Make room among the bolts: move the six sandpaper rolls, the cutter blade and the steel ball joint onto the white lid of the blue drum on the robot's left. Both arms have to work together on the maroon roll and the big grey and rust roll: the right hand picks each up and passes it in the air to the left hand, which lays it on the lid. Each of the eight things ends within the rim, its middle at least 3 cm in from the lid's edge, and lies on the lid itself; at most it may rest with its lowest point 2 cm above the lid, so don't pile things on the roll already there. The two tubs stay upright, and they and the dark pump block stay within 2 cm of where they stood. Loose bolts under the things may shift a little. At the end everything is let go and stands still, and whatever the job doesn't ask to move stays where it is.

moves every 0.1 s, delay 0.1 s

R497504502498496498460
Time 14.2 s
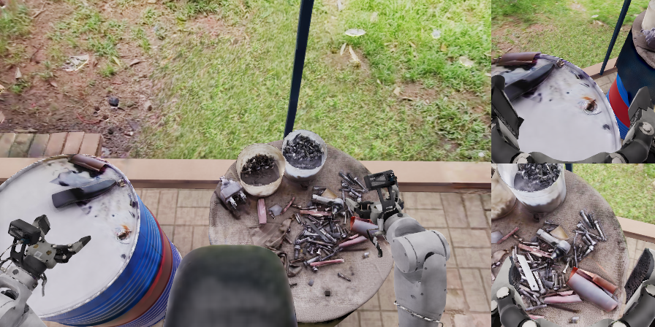C563 R582740345483558580597498523121e596752234 L381734325541525588591498458121e402757218

R494508503496492497460
R489515506492485494460e529472504
R486520508490480491460e537461509
R488524509488477488460
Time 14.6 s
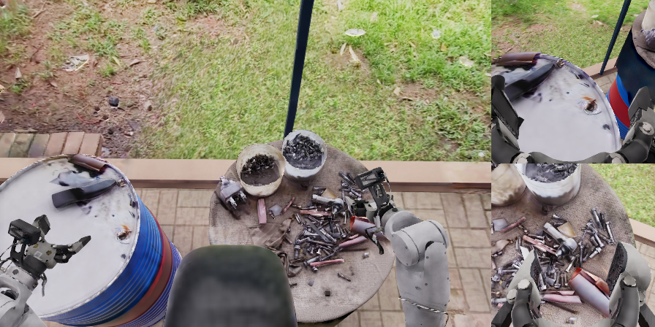C563 R577744346473564572592495540072e601747237 L381734325541525588591498458121e402757218

R486524510487475488472
R485523512487476489488e513469538
R485522514488476490500e505473542
R488524513488475489500
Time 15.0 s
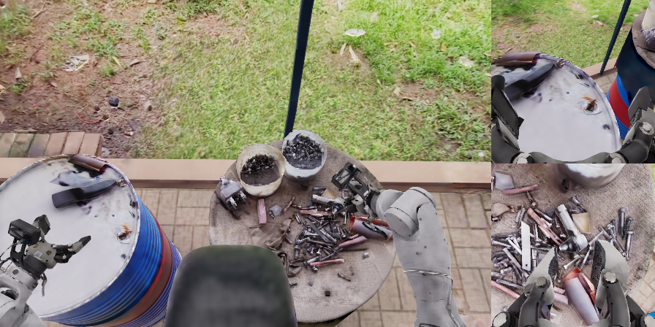C563 R570755349463581546570491571038e608735250 L381734325541525588591498458121e402757218

R486524514488475489500
R483523515490477491500
R489523514491480491500
R495517510493486494500
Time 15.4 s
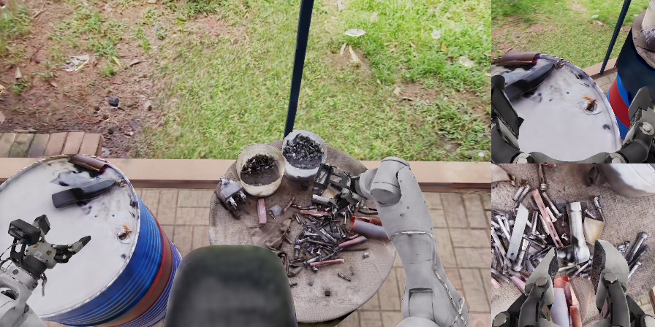C563 R564766353464591519539496592038e604727266 L381734325541525588591498458121e402757218

R497510508495491496500
R499504505498496498500
R499501502
hold
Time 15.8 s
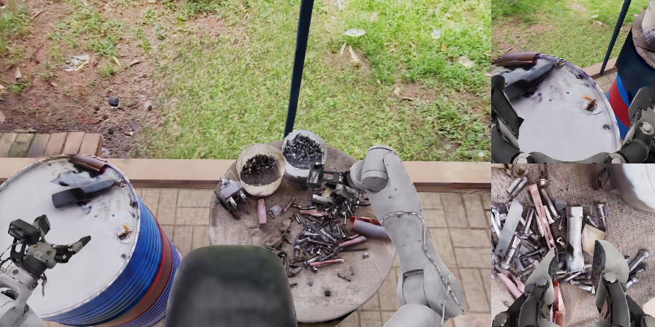C563 R563770356467594510528499596038e601721274 L381734325541525588591498458121e402757218

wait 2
Re506486500
Re511472500
R505499500e512464500
R507498500e509463501
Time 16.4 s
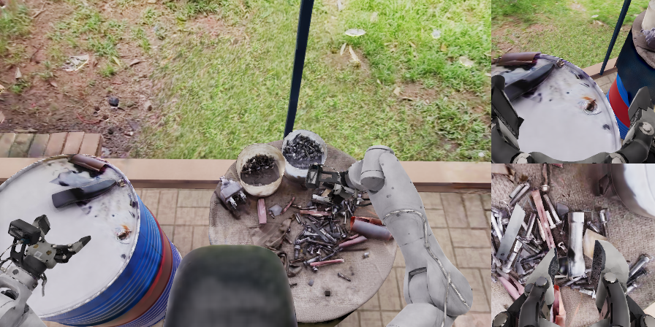C563 R561771356466593510528500596038e603715274 L381734325541525588591498458121e402757218

R507498500e506462502
R506498500e503462503
R506498500e499462504
R505498501e496463505
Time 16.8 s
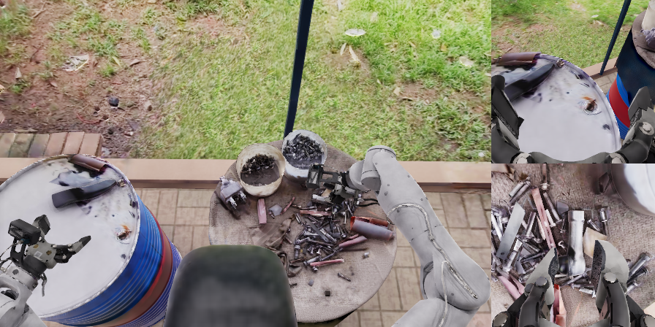C563 R563771355466593510528500596038e605698275 L381734325541525588591498458121e402757218

R503498501e492463507
R503498501e489464508
R504498501e486465508
R503498501e483466509
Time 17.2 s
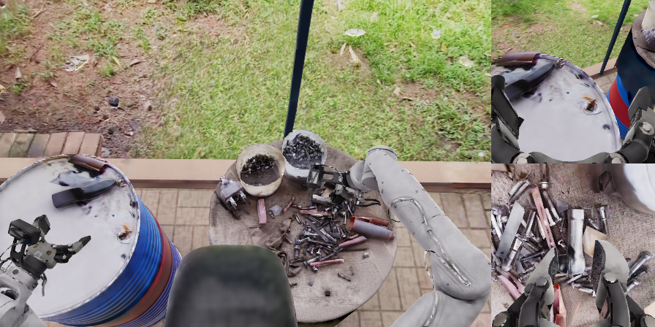C563 R562771356466593510528500596038e602686277 L381734325541525588591498458121e402757218

R503498501e480468510
R503498501e477470510
R503499501e475473511
R503499500e472475511
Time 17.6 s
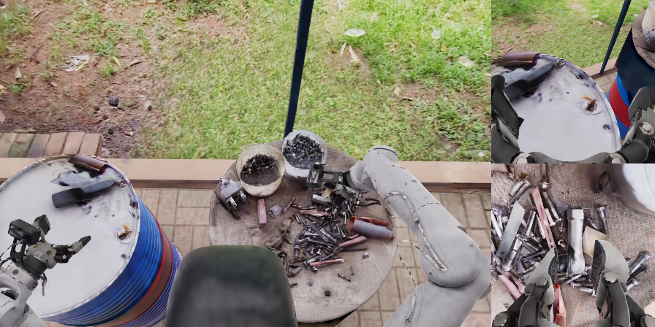C563 R562771356466593510529500596038e594674281 L381734325541525588591498458121e402757218

R503499500e470478511
R503500500e469481511
R502501500
R502501500
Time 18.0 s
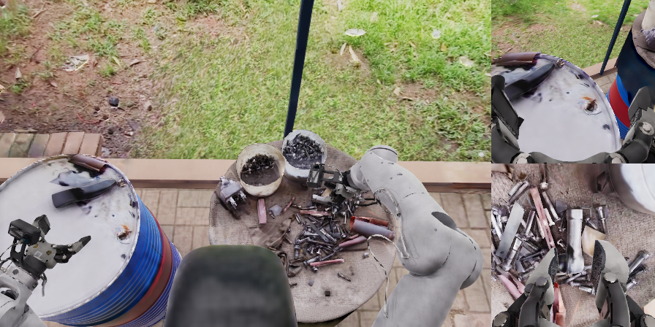C563 R563770356466594510529500596038e584666284 L381734325541525588591498458121e402757218

hold
hold
hold
R500509500
R500518500
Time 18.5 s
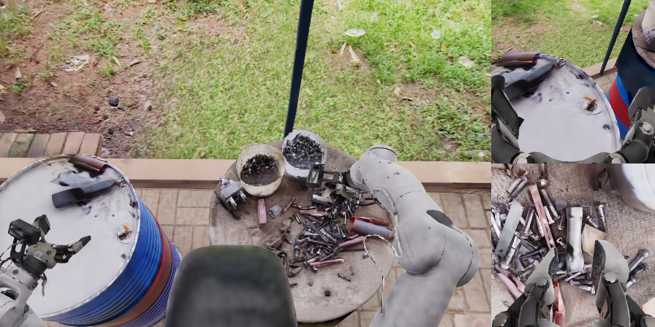C563 R563771356467594511528499596038e582666285 L381734325541525588591498458121e402757218

R499529498499501500500
R498533498
R498526498
R498517498
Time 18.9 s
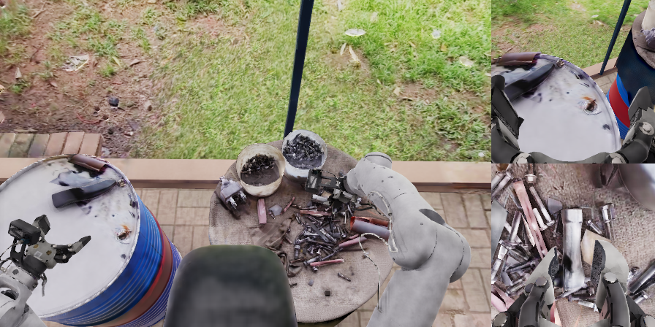C563 R563781356468594511530499596038e582671288 L381734325541525588591498458121e402757218

R498507500500500500462
R498503500500500500462
R499501500500499500471
R499501500500499500471
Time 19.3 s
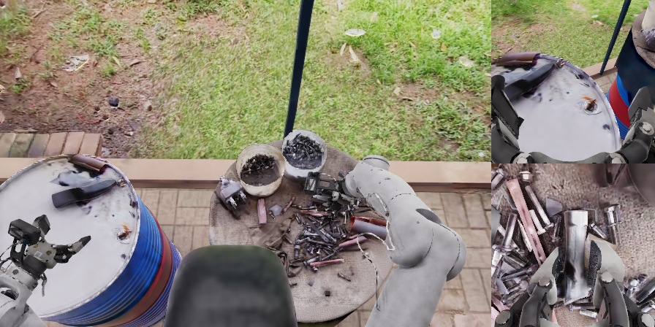C563 R563784356468594511529499596030e582673289 L381734325541525588591498458121e402757218

R499501500500500500471
hold
hold
R499495499
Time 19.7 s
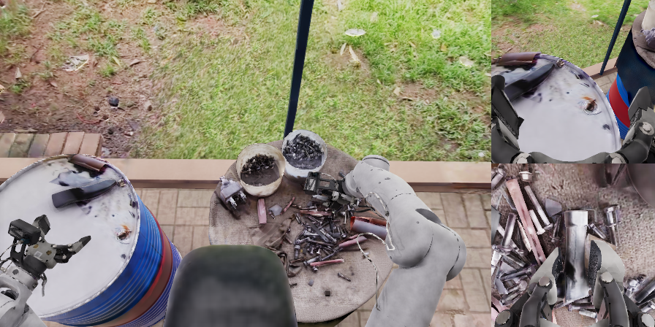C563 R563784356468594511529499596030e582673289 L381734325541525588591498458121e402757218

R499489499
R499476500
R499468502
R500471503
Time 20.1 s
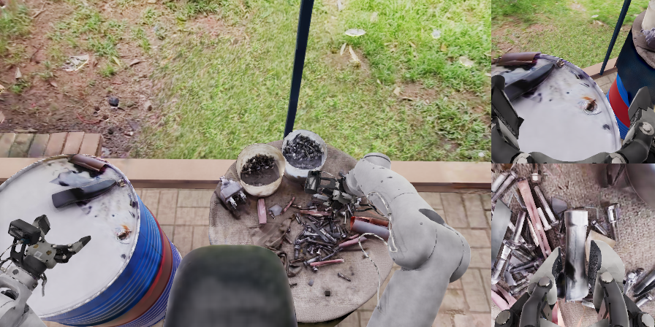C563 R563779355468594510529500596030e582670287 L381734325541525588591498458121e402757218

R500479502
R500490501
R499496501
hold
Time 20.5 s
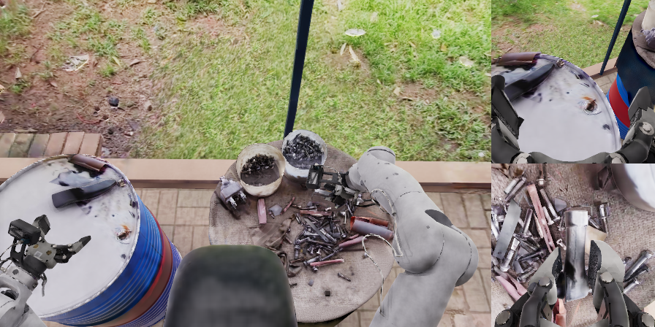C563 R563772356468594510529499596030e582666285 L381734325541525588591498458121e402757218

hold
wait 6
R496493497499502501490 L509500501497501499460
R493487494499503502490 L517501503493501498460
R484475488497507504490 L534501505487503498460e476485488
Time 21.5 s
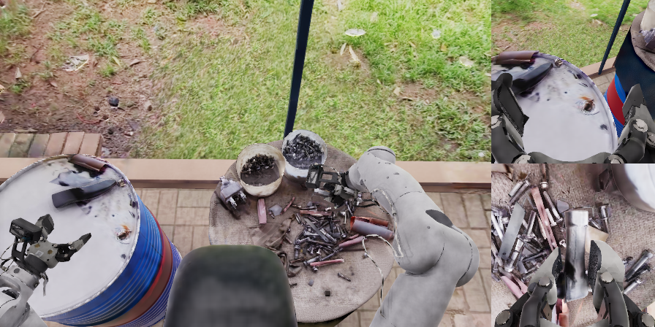C563 R562770355467594510531501595030e581664284 L383734326541528587591495459100e400756217

R477466483496511506490 L546501506482504497460e465478489
R467465483495515508490 L556503506482505498464
R461470484493518510490 L558503507484505497478
R458479485492519510490e495483487 L559501508486506496492e469480516
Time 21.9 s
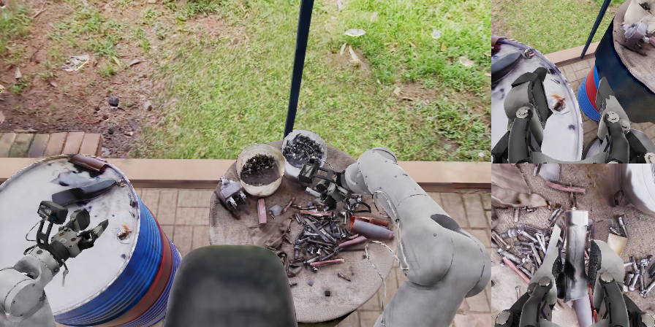C563 R550758348459590510548512587030e579654279 L401735330546544577589479459048e390750217

R458485487492519510490e500489489 L559499508487506496500e466476520
R453489488492519513490 L559503507486506497500
R453493490492520512490 L559501507486506496500
R453496490491520512490 L559500507483506496500e476472551
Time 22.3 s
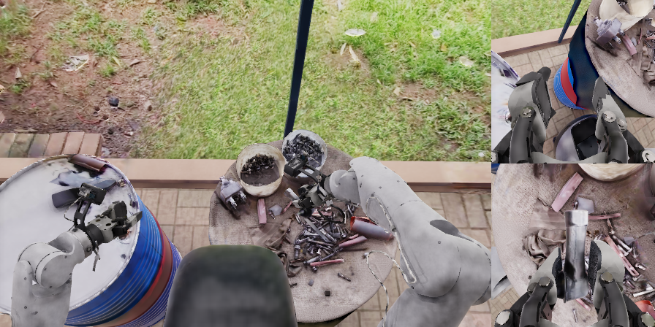C563 R533752343448585514569531566030e577649275 L424736334555555564584463460043e379743228

R452497490491519512490 L557500508481506496500e479467559
R453498492492519512490 L555500509479506498500
R452497491492519512490 L556499509476506497500
R452497491492519512490 L558497509474506497500
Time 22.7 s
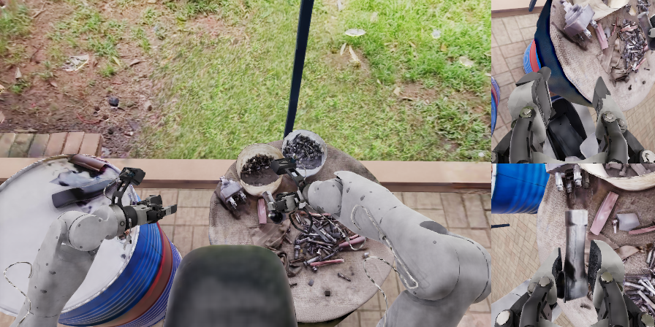C563 R514751340440577521578551537030e575648275 L447737338563566540578445469043e374733251

R452498490491519512490 L559496510472505496500e533481570
R456499490492517511490 L560500509472505496500e537480561
R460499490493515510490 L558505509473504497500
R471500492495511507490 L555518505482503498500
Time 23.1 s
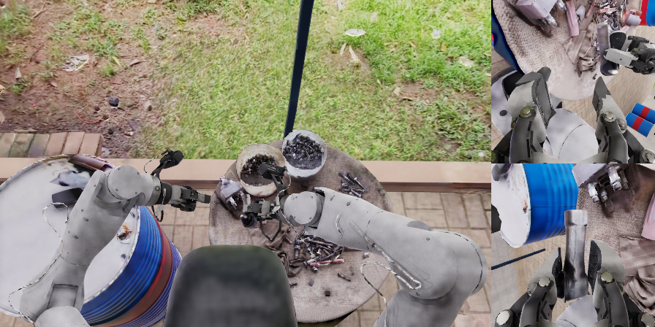C563 R495750336435570531574567505030e573649277 L473739342570571504571430493043e387728278

R479500494497507505490 L550528501490502499500
R489500497498503503490 L537530498495501500500e517503508
R495500498 L527525498e508500504
L515517499
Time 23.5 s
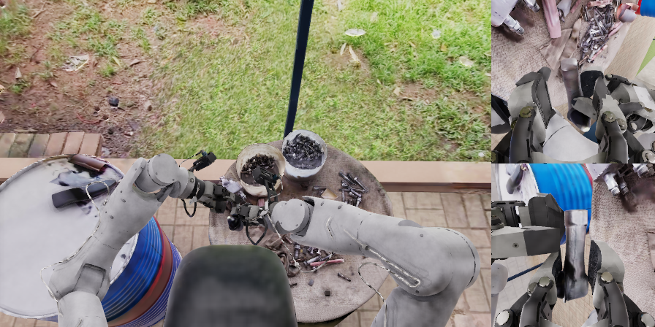C563 R490750334434568533572570499030e572649278 L488748343571570496570428498043e398729286

L511511498
L505505499500500499460
L502503500500500500460e494493501
L500501500500500500469e493491502
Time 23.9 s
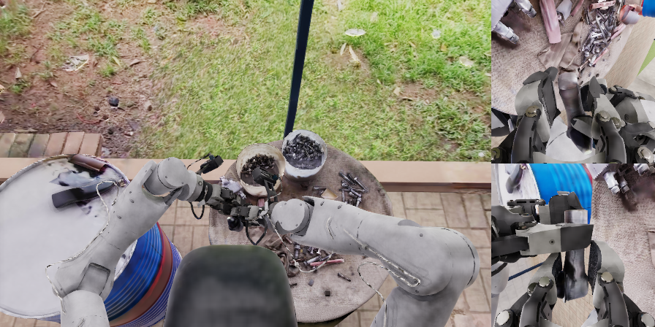C563 R490750334434568532571570498030e572650278 L492752343572570496570428498027e399729286

L499500499500500501476
L500501499500500500477
L500501499500500500477
hold
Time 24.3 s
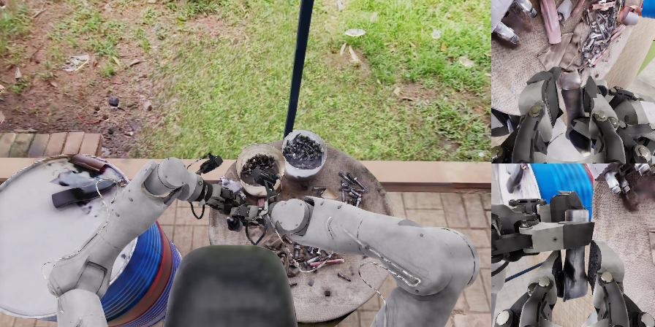C563 R490750334434568532571570498029e572650278 L492752343571570497570428499024e398727287

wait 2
R500500501500500500517
R500500500500500500517
R504496498500500500515
R508494495500500500505 L501498501
R517488491 L501498500e495491503
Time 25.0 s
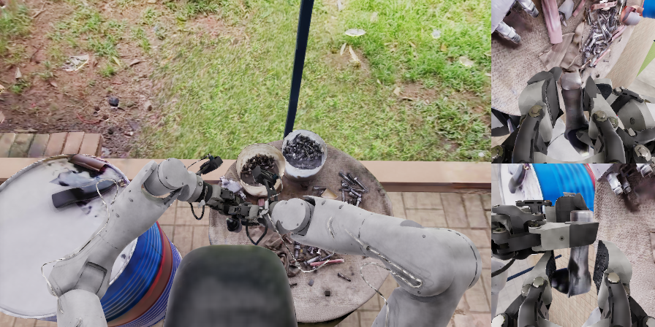C563 R490748334433567533571571499045e573649277 L492753343571570497570429499023e397727287

R523483488500500498500 L501498500e495490503
R538482487504497494538 L490497502
R550482487508494491538 L483494503
R556491492512492488526 L465494504503502503490
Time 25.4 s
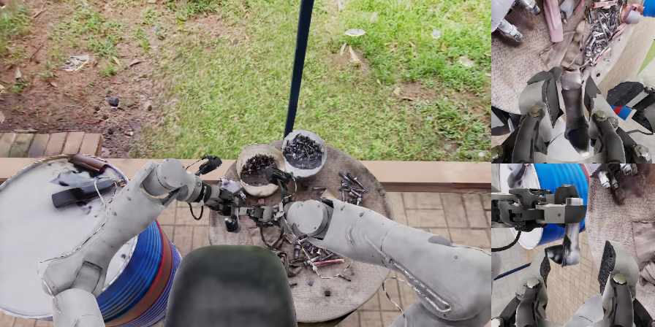C563 R504740330436569534575566508076e580643266 L489752343571570496570429499023e393724286

R556499497514490485508 L450495504505504506490
R555507499514490484500 L439498506510504509490
R554508500515490484500 L435501506514505510490
R554509499515490484500 L433503504516506512490e461474474
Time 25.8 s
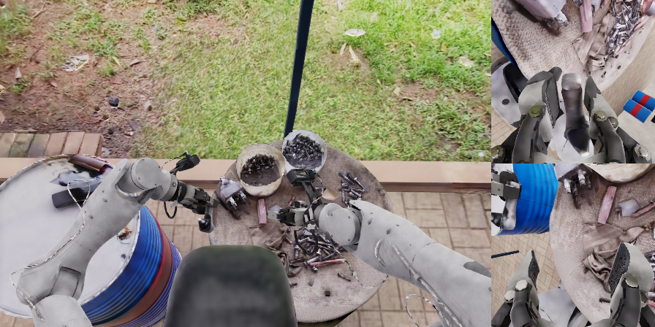C563 R523740331443572540582547532083e584640256 L469752343564577499576437487023e383718281

R553509499514491484500 L433504504517505513490e462474471
R553510498514490485500 L434504505518504513490
R553510498514489485500 L435505504518504513490
R556511497512488487500 L434506503517504514490
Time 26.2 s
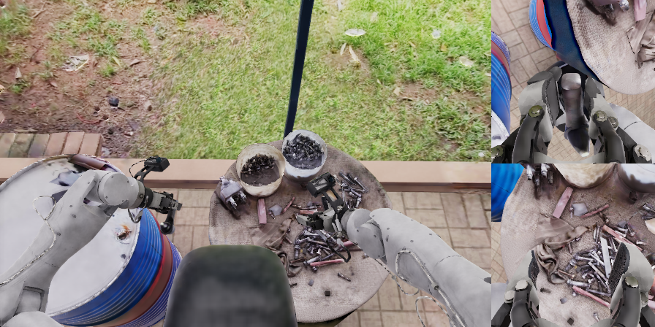C563 R544743332452573548582518554083e587639250 L442753344549586515584458467023e370709268

R557511497510486488500 L433505503516503514490
R559513495507485491500 L433504503513502514490
R559514493505483493500 L433505503511502515490
R560516492504482494500 L434505504509502515490
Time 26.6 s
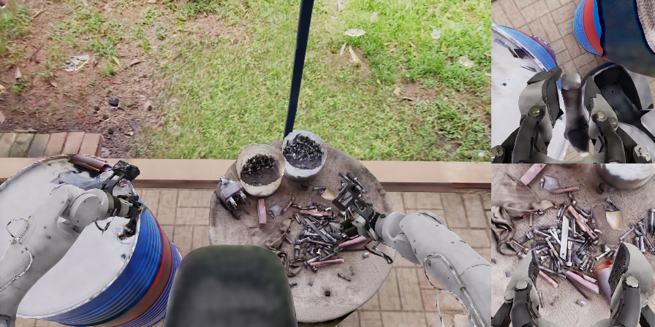C563 R566747331450573547566497575083e595644247 L416755344531590530588484455023e361701253

R559516492502482495500 L434506503507502515490
R558520493501482496500 L432505503505502515490
R557523494502482496500 L432505503502502515490
R543532497502487498500 L432505504500502515490
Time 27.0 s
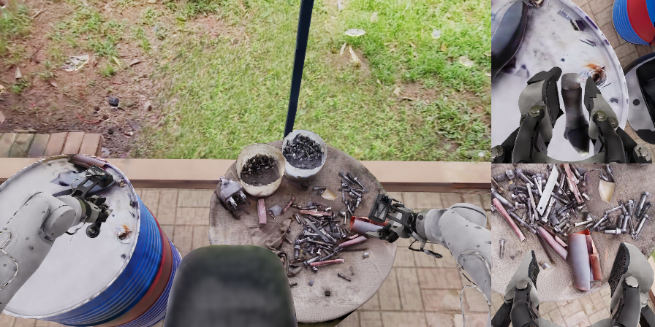C563 R589753328444576533540490591083e607657248 L390758344513592537586508450023e359695244

R529540501501492499500e510531524 L432505503498502515490
R512535500499496500500e499516527 L431505503497502515490
R505528498498499498500 L432505503496503515490
R500514499 L434504504496504514490
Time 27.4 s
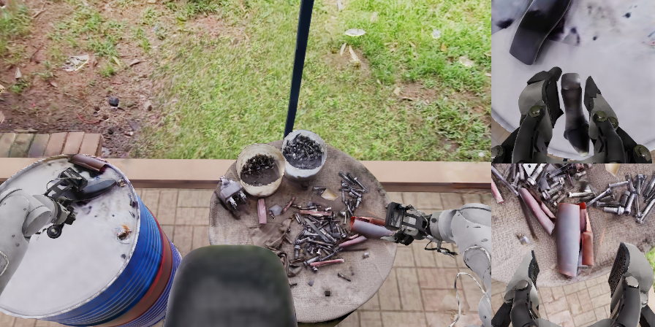C563 R599765329441576529531488594083e611668254 L362760344494595532580524444023e358694244

R500506498 L434504504496505514490
R500502499e493494510 L434508505498505514490e503514508
R500502499e492493512 L437513504499505513490e503516508
R501503497 L452530501500503509490
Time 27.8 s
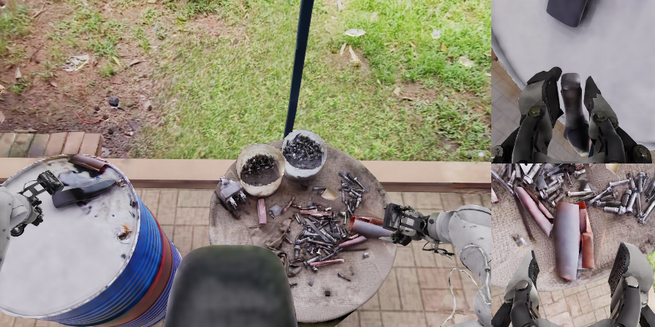C563 R599767330441575530531487594083e610669256 L336763344477593528567536436023e359698247

R501503497 L464541500501502506490
R501502498 L483540499500502503490
R500502498e494496508 L493532498
R500502498e493496510 L498520500
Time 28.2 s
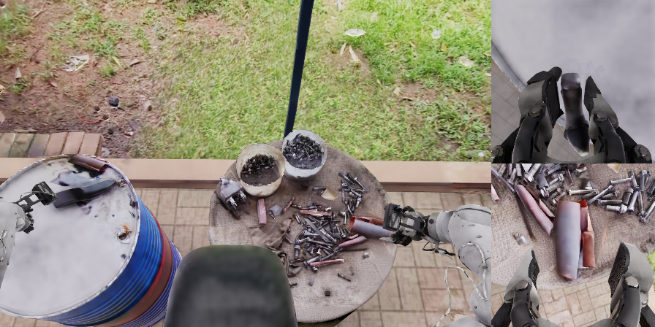C563 R599767330441576529531487594083e609667258 L324777344471591530562541433023e360703249

R501504497 L498513500
R500503497 L497505500
R500502498 L498501501
R500502498 L497499501
